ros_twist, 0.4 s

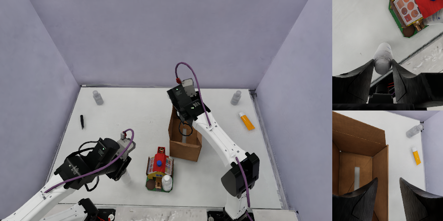R 421 -154 256, 74 -32 -59, -6 -90 42, 40. L 163 160 198, 44 -36 -83, -63 -78 1, 35. Camera -86 -35 980, 56 2 -83, 2 -100 -1

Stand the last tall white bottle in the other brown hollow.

right_twist: {linear: {x: 0.000, y: 0.000, z: 0.000}, angular: {x: 0.00, y: 0.00, z: 0.00}}
right_gripper: {position: 0.040}
left_twist: {linear: {x: -0.059, y: -0.088, z: 0.009}, angular: {x: 0.00, y: -0.01, z: -0.46}}
left_gripper: {position: 0.000}
